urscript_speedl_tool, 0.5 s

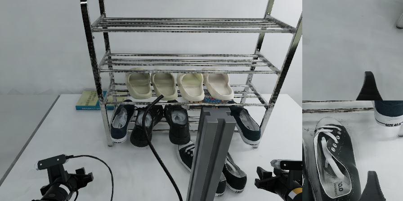R 371 546 416, 0 41 91, 100 2 -1, 47. L -245 558 413, -9 52 85, 96 -17 21, 48. Camera 678, 0 56 83, 100 0 0

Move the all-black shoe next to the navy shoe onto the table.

speedl(in_tool([0.019, -0.102, 0.086, 0.41, 0.11, -0.34]), a=5) # right
rq_move(186) # right
speedl(in_tool([0.127, 0.180, 0.066, -0.29, -0.46, 0.30]), a=5) # left
rq_move(182) # left
